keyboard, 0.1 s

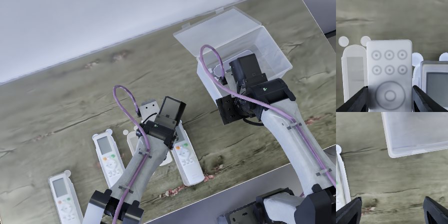R 182 878 305, -7 97 23, 95 0 32, 64. L -41 971 256, -14 94 30, 93 2 37, 42. Camera 1047, 0 95 32, 100 0 0

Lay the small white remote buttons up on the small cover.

L> a11 f5 s6 x6
